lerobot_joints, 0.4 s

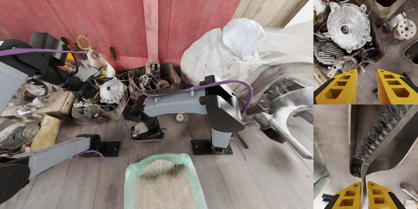R joints 75 114 83 -71 0 -30, 84 -1 92, -5 -20 -98, 96 24 -10, 5. L joints -3 62 76 -81 5 33, 211 287 289, 37 -10 -92, -57 -81 -14, 25. Camera -81 -7 618, 54 0 -84, -2 -100 -1
{"right_j1.pos": 74.9, "right_j2.pos": 114.5, "right_j3.pos": 83.3, "right_j4.pos": -70.6, "right_j5.pos": 0.1, "right_j6.pos": -29.8, "right_grip.pos": 6, "left_j1.pos": -2.8, "left_j2.pos": 62.4, "left_j3.pos": 75.6, "left_j4.pos": -81.2, "left_j5.pos": 4.6, "left_j6.pos": 32.7, "left_grip.pos": 27}

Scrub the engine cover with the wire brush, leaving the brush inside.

{"right_j1.pos": 75.1, "right_j2.pos": 116.1, "right_j3.pos": 84.6, "right_j4.pos": -70.4, "right_j5.pos": 1.7, "right_j6.pos": -28.7, "right_grip.pos": 0, "left_j1.pos": -1.9, "left_j2.pos": 63.8, "left_j3.pos": 74.9, "left_j4.pos": -82.3, "left_j5.pos": 4.6, "left_j6.pos": 33.6, "left_grip.pos": 28}
